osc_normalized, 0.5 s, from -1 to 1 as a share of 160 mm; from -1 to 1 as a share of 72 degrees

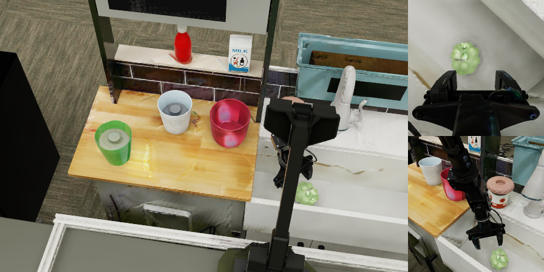R 270 -44 90, 3 -23 -97, -64 74 -19, 51. Camera -338 68 1091, 57 9 -82, 16 -99 0

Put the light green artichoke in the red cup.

[0.007, -0.017, -0.028, 0.002, 0.002, -0.004, -0.99]
